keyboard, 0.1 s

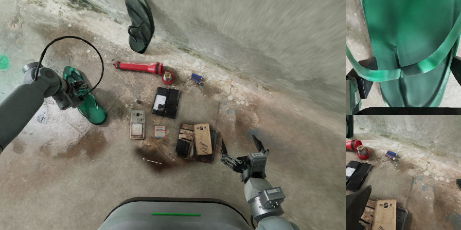R 199 672 -2, -12 58 80, 99 2 14, 101. L -443 898 202, -7 99 12, -86 0 -51, 79. Camera 908, -2 99 11, 100 2 0

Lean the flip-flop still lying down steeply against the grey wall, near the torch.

L> d1 r6 x8
